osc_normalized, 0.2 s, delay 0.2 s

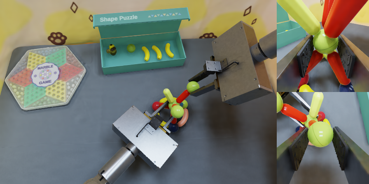R 522 -196 164, -1 50 -87, 100 -1 -1, 33. L 490 -141 86, 73 -66 -19, -67 -74 -1, 33. Camera 285 -43 647, 41 1 -91, 1 -100 -1

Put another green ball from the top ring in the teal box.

[0.003, -0.007, 0.022, 0.000, 0.000, 0.000, 1.00, 0.000, 0.000, 0.000, 0.000, 0.000, 0.000, 0.44]
